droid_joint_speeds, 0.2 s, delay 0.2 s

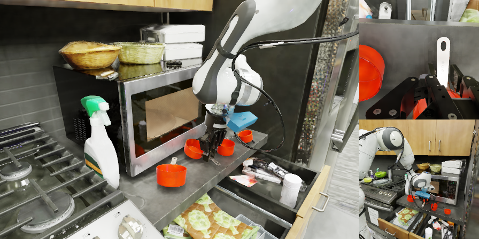R joints -10 29 -1 -124 22 156 -36, 567 -106 31, 8 11 -99, -9 99 10, 26. Camera 147 451 451, 66 -65 -38, -70 -71 1

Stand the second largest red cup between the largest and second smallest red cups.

[0.03, -0.24, -0.07, -0.07, -0.07, -0.17, 0.06, 0.03]
